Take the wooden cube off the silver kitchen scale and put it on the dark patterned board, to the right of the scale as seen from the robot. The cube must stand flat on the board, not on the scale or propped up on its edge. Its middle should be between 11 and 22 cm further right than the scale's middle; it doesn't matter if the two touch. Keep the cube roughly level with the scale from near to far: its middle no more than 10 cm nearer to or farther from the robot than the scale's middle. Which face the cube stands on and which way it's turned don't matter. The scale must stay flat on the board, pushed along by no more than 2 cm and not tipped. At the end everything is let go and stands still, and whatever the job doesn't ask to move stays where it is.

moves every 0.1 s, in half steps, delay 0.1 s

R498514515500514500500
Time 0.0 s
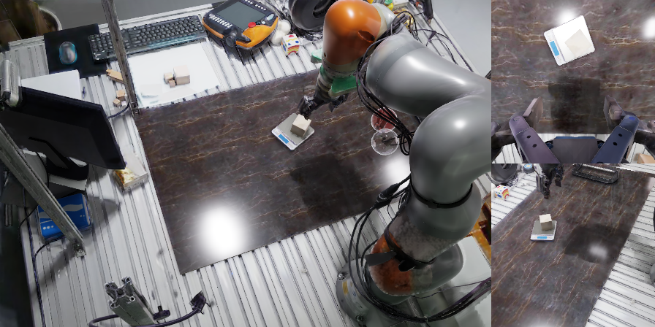C562 R578778437500600502406501465079e613656350

R495528532500530500500
R490552551499544501500
R487568562499552501500
R489582559497554500500
R490586553497554500500
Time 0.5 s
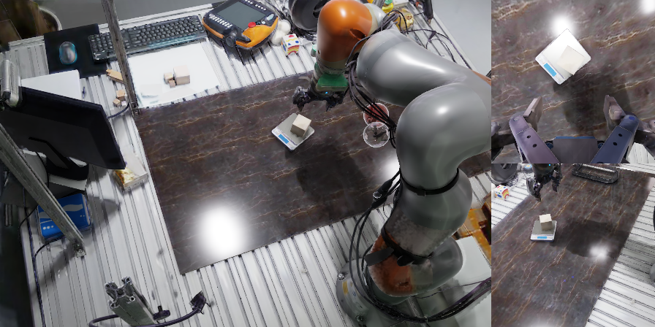C562 R576792450500600502400500509079e608662361

R492588538496554501500
R493588528496556501500
R498572515497546500500
R498554507499536499500
R497526500500518500500
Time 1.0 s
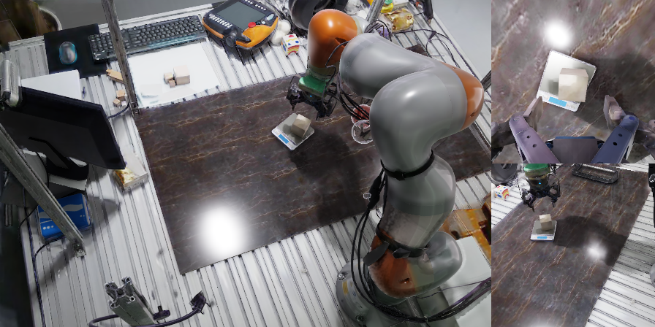C562 R575807456500600501412500548079e603669371

R499512496
hold
hold
hold
R499516499
R500532497500502500500
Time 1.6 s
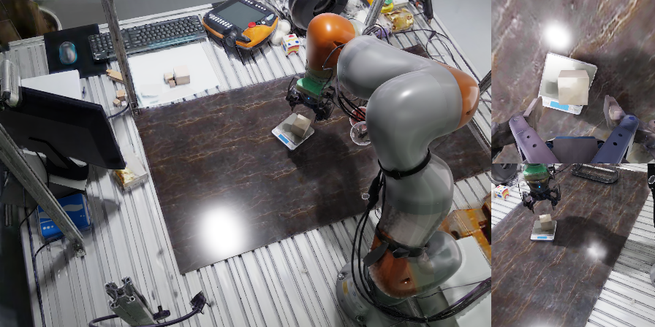C562 R575809456500600501413499549079e601671373

R502554493
R502564493497502500500
R500560492
R500550494
R500532497
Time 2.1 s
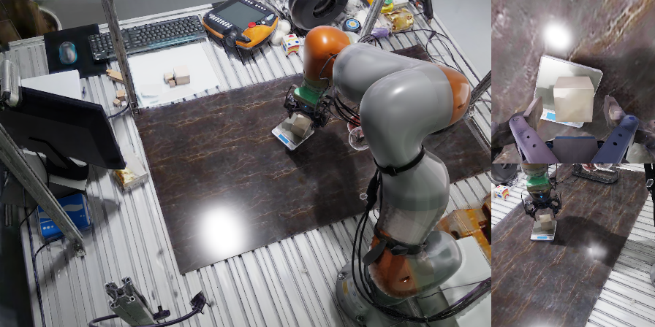C562 R575822456500600500413500550079e600674377

R500520497
R500510497500502500460
R500506497500502500460
R500502497500500500460
R500500500500500500460
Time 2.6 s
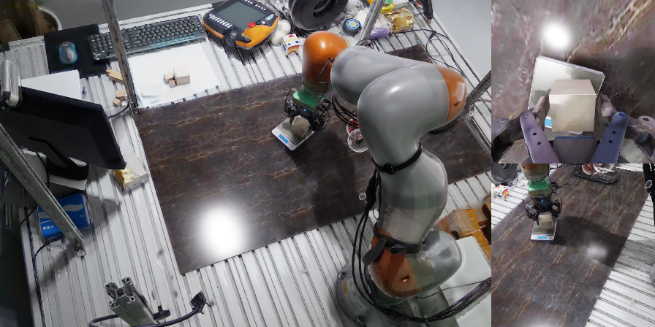C562 R575824455500600500414500550051e599675378

R500500500500500500460
R500500500500500500460
R500484500500500500460
R500468500
R498446504
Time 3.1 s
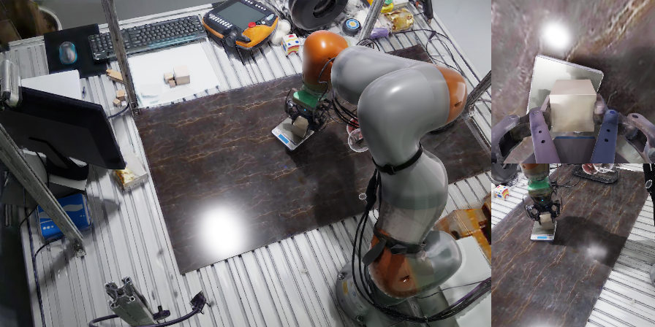C562 R576822454500600499414500550051e600674377

R498436507500498500490
R497456508
R497482508
R500496503
hold
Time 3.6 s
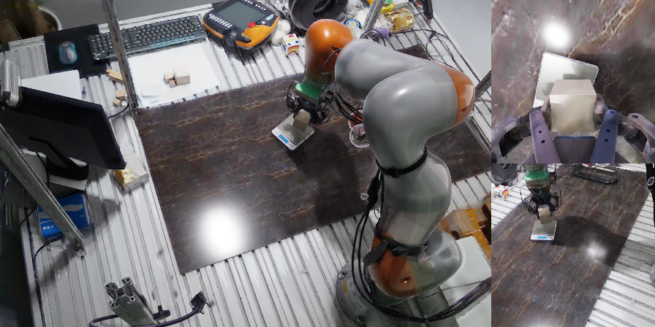C562 R576814455500600499413500549051e602672375

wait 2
R517494509
R533492515
R559492525
R571492529
R584502534
R588510536
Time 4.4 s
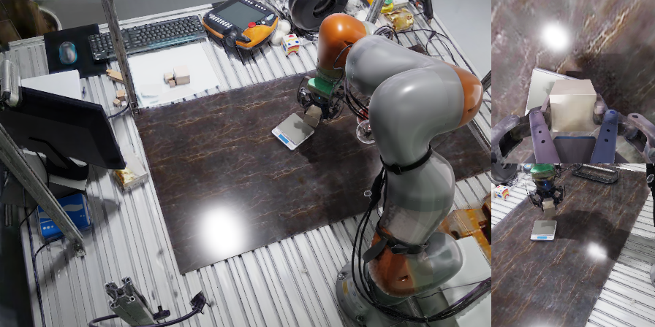C562 R588812461500600500412500548051e606672377

R589528534
R585542533
R564556522
R546562514500504500490
R525556507
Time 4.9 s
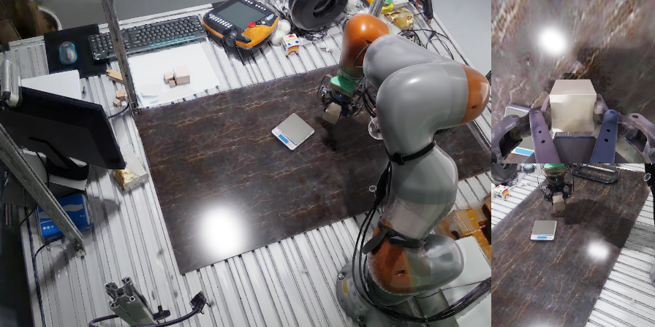C562 R605822468500600501413500549051e612677383

R516548499
R506534495
R503522494
R500510497
R500506497
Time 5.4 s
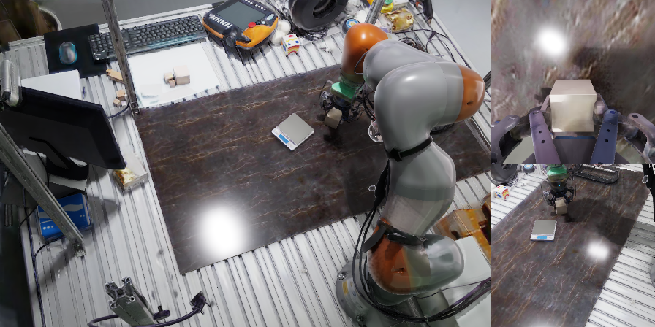C562 R607829468500600500413500550051e613680387

hold
hold
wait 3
R501502499500500500529
R501502499500500500529
R501500499500500500529
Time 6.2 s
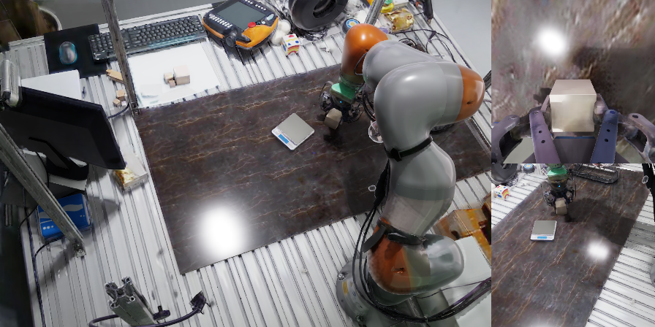C562 R607829468500600500413500550061e613680387

R500500500500500500523
R500488500500500500512
R500478500
R500454503
R498438504
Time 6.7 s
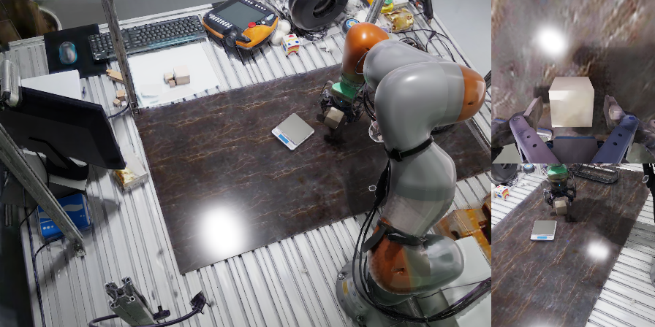C562 R607826467500600499413501550079e613679385

R498422510
R500416508
R498426510
R498442510
R500468506
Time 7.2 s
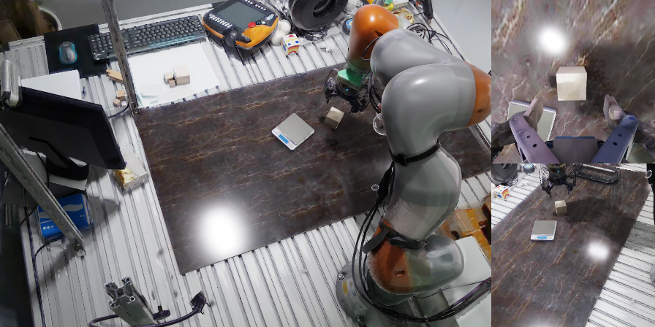C562 R607809467500600499413500550079e614674380

R500486506
R500496503
R500496503
R500496503
R500496503
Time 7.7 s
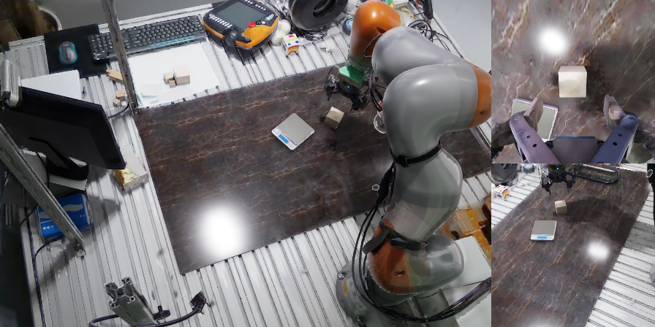C562 R607808468500600500413500550079e614673379

R500496503
R500496503
hold
hold
hold
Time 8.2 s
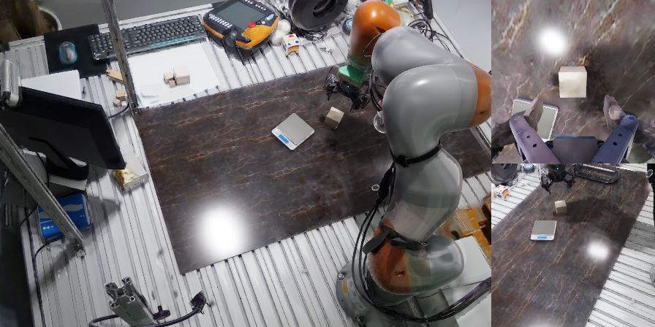C562 R607808468500600500413500550079e613673379

hold
hold
hold
hold
hold
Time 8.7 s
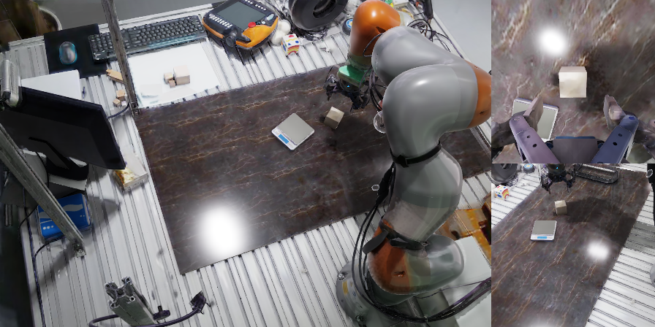C562 R607808468500600500413500550079e613673379

done
